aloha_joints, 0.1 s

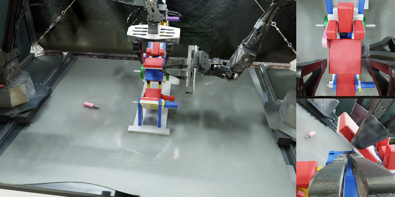R joints -17 13 57 -18 -70 -41, 69 -27 151, -1 100 -1, 70 1 71, 0. L joints -1 24 -20 18 87 -93, 56 -1 185, 28 0 -96, 0 -100 0, 66. Camera -745 -87 587, 82 11 -56, 13 -99 0
[-0.014, 0.418, -0.349, 0.320, 1.513, -1.626, 0.98, -0.288, 0.235, 0.986, -0.310, -1.226, -0.711, 0.00]

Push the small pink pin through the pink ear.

[-0.018, 0.415, -0.360, 0.320, 1.527, -1.625, 1.00, -0.288, 0.235, 0.986, -0.309, -1.226, -0.711, 0.00]
